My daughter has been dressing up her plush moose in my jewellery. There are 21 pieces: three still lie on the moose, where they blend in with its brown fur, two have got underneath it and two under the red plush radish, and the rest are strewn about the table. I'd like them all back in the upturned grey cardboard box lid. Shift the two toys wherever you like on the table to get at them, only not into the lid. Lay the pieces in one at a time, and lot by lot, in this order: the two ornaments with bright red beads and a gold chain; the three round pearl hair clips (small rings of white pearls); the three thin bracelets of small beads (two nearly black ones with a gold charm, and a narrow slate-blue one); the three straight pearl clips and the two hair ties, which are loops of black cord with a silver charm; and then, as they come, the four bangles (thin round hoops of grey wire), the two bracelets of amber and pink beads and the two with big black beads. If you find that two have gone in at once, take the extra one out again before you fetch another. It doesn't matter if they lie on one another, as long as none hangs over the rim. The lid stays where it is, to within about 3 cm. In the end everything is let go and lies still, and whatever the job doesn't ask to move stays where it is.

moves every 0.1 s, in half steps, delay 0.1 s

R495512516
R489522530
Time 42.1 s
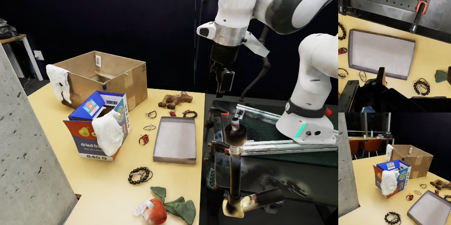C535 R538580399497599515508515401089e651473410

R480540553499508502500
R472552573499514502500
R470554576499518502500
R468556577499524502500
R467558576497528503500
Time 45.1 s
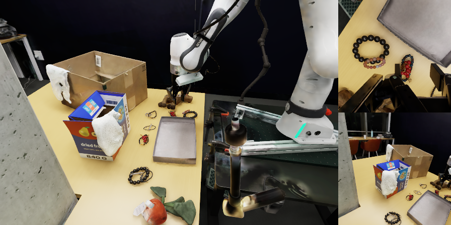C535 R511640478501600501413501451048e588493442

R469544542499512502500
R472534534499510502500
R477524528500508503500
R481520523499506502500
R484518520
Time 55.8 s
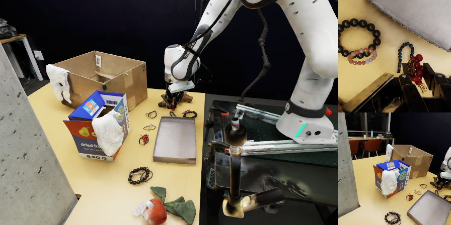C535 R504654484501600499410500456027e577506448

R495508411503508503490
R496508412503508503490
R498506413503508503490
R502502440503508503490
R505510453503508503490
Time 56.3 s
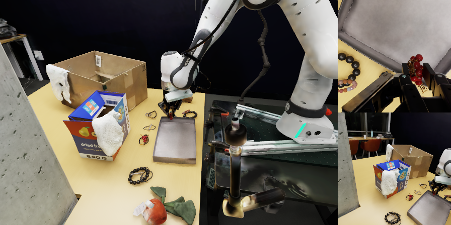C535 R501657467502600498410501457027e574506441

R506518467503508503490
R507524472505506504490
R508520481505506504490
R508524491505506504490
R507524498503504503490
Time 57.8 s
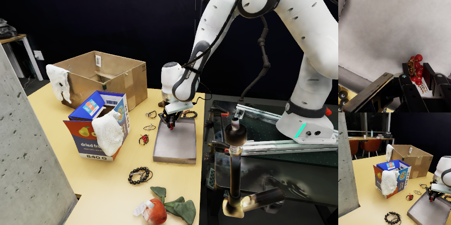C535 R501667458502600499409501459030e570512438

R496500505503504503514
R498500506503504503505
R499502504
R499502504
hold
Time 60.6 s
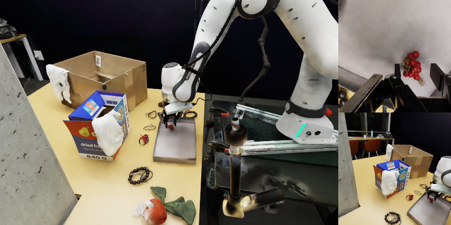C535 R501667459500600500408500461048e569512438

hold
R497480497
R494462495
R483426486
R475398477
R460400460498504496500
R451414450498504496500
R444434445498506496500
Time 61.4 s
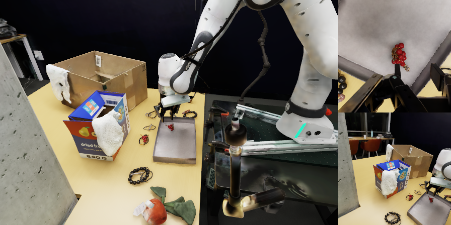C535 R495654457498600501408499461048e573505435

R433464443498506496500
R423486443498506496500
R416500445498504496500
R433512462
R435522466
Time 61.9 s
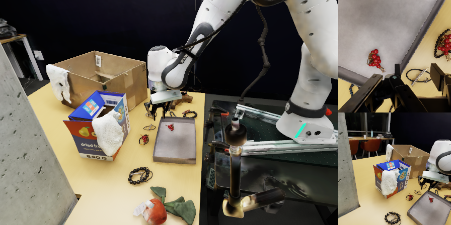C535 R485644446498600501407499462048e573503429

R439526471498504496500
R439526471498504496500
R441524471498504496500
R447522473
R455522479
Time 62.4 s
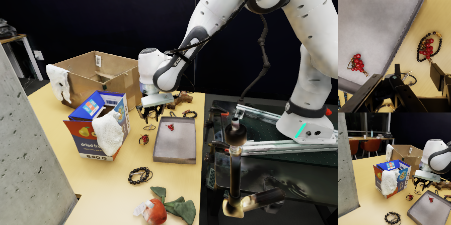C535 R476645440499600501407499463048e570507427

R463524483
R467526486
R470526486
R472526487
R471526485
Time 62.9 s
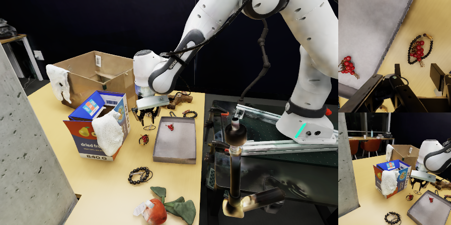C535 R472646438499600501407499463048e567511425

R474526487
R479522491
R483520492
R487518494
R487516494
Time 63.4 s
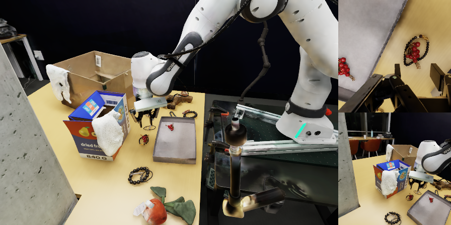C535 R470648437499600501407499463048e566513425

R488516496
R488514496
R488512496
R493506497
R495500496
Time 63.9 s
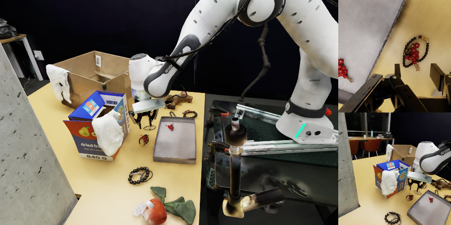C535 R469650437500600501407501464048e565515425

R500496497
R501496498
R504496498
R504496498
R504496501
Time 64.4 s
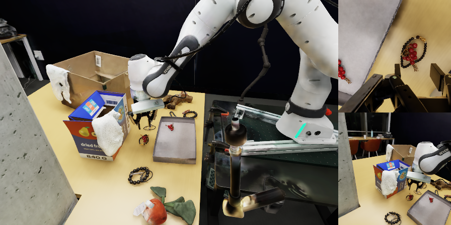C535 R468650436500600500406500465048e564516425

R504496501
R504496501
R504496501
R504496501
R504496501
R504496501
R504496501
R504498501
R506498499
R506500499
R504500501
hold
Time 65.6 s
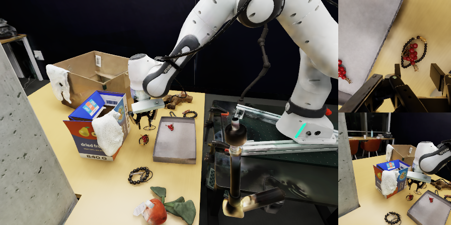C535 R468650436500600500407500464048e564516425

hold
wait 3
R493522499
R488542498
R487564497
R484578497
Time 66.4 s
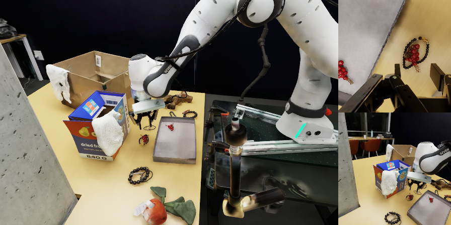C535 R470651436501600500407501464048e564516425

R477574500
R472568500
R469558500
R469548500
R469544500
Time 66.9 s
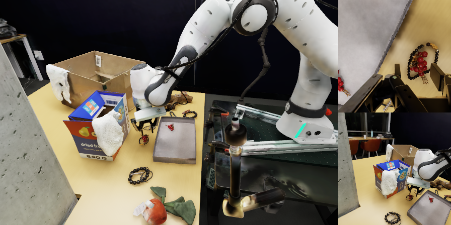C535 R471660436503600500407502464048e562522425

R472540500
R472536500
R474536500
R474536500
R477534500
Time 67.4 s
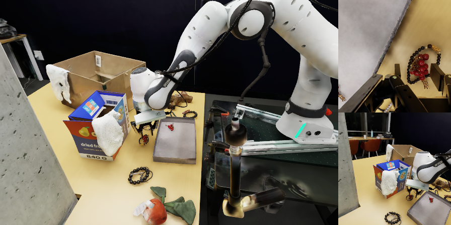C535 R470664436502600500407502464048e561525425

R480532499
R480528499
R477524500
R477520500
R477518500
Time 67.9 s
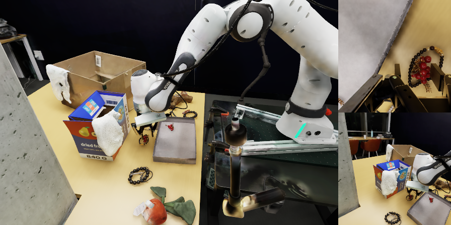C535 R471666436502600500407502464048e560526425

R477518500
R477518500
R480518499
R486514499
R490508500
R494502501
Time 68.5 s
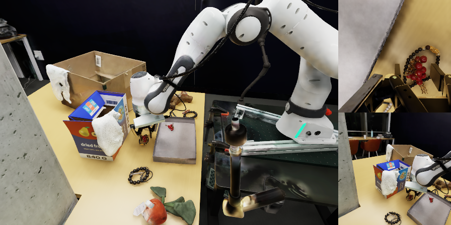C535 R468669436500600500407500464048e559529425

hold
R502496501
R504496501
R507496501
R507496501
R507496501
R507496501
R507496501
R506496499
R506498499
R506498499
R506496499
R506496499
R503496500
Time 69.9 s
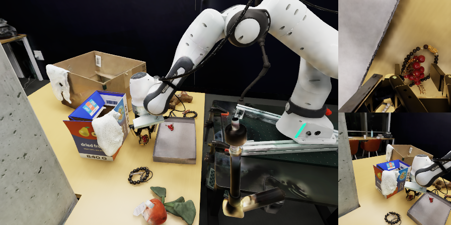C535 R468669436500600500407500464048e559530425

R503496500
hold
hold
hold
R500500500500502500460
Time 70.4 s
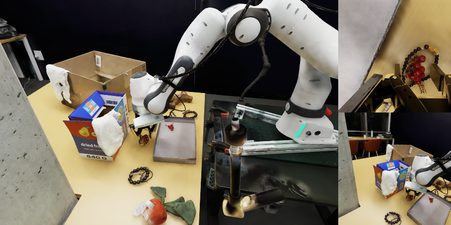C535 R468669436500600500407500464048e559529425

R500500500500502500460
R500500500500500500460
R500500500500500500465
R500500500500500500470
R500500500500500500470
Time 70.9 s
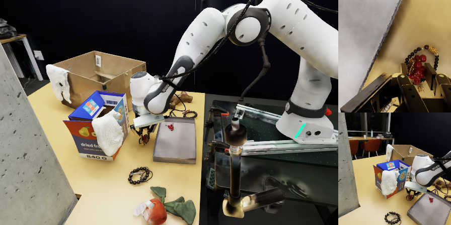C535 R468669436500600500407500464030e559529425

R500500500500500500470
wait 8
R500488500
R500474500
R500448500
R503426500
R506418499
R507418498
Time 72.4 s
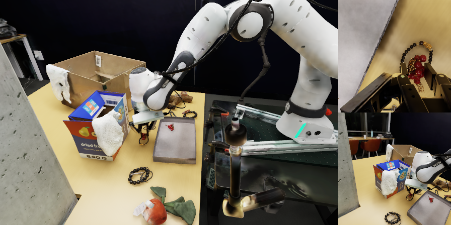C535 R467664436499600500407499464030e560526425

R508444499
R510470498
R510492498
R508502499
R504504498
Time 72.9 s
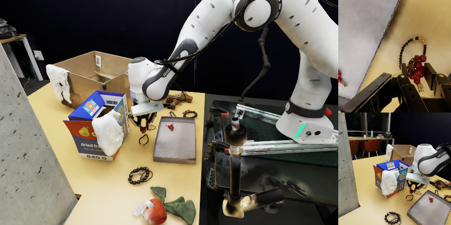C535 R468653436500600500407500464030e563518425

hold
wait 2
R515500507
R531500512
R558500524500494500490
R576498533502490501490
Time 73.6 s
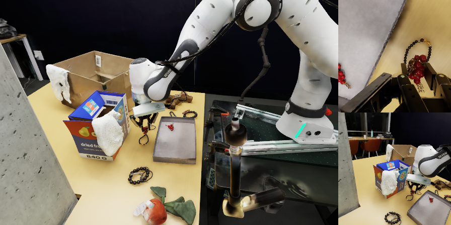C535 R470654436501600500406501465030e564517425

R578496537500486503490
R587494539500480503490
R589492539499474504490
R594492540501472506490
R568490527501478506490
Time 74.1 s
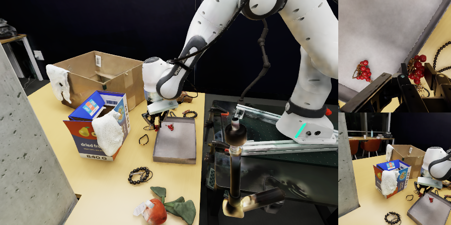C535 R485655443502600500410502457030e568510428

R568490524501476506490
R571492524499472504490
R580494528499470504490
R561494523501476506490
R561498526501476506490
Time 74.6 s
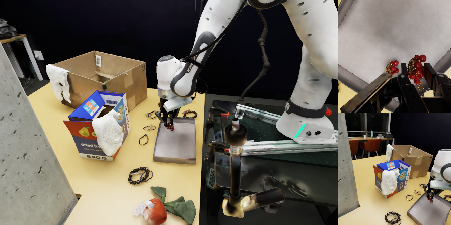C535 R499656449503600500416502446030e573504432

R564504526501474506490
R573510528501470506490
R552506521501476506490
R545512521501480506490
R533516516501482506490
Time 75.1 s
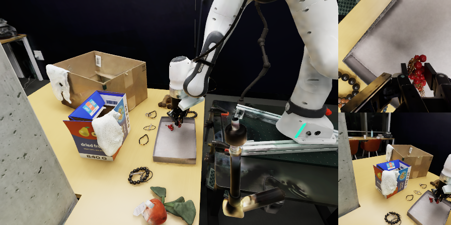C535 R513658454503600500423502436030e577501436

R530520514499484507490
R518516512499486507490
R511518512499488507490
R504520508501490506490
R499522507501492506490
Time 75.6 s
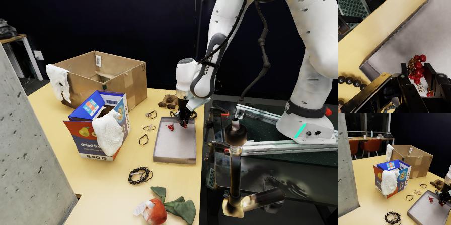C535 R520661456503600500426502432030e578501438

R495524506501494506490
R494526508501494506490
R492526509501494506490
R491526511501494506490
R490524512501494506490
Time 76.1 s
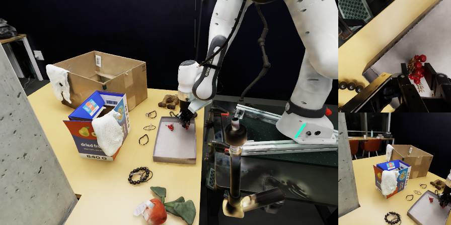C535 R522664456503600500426502432030e577502439

R490524512501494506490
R487520510501494506515
R485516509501494506515
R482512509501494506515
R482510509501494506508
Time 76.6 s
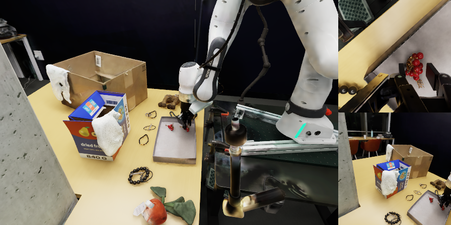C535 R523666456503600499426502432041e576503440

R481510508501494506500
R484510507501494506500
R486510504
R489508501
R493504499
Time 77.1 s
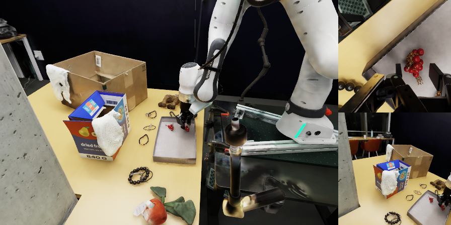C535 R522667458500600500428500430045e576504441

R496500499
hold
hold
hold
hold
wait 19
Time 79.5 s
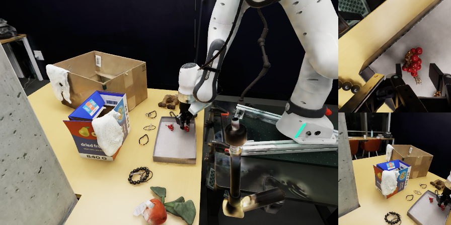C535 R521667457500600500429500430045e576505441

R499480504
R499460507
R500422516501494498500
R499390520500488497500
R498368537498480499500
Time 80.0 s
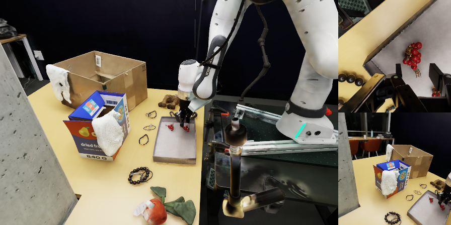C535 R520662459500600500429500430045e579501441

R500356551498476499500
R500386570500476500514
R500420580500480500514
R496452582498480499512
R493480553498486499500
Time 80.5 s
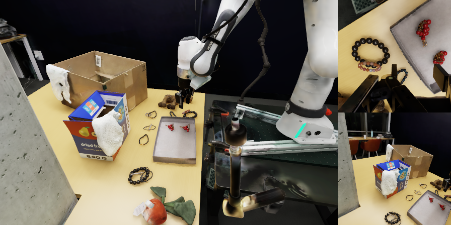C535 R520640472500600501438501421058e592489441

R482496557497486500500
R476504565497484500500
R470508581497482500500
R472512567497488500500
R468518572497488500500
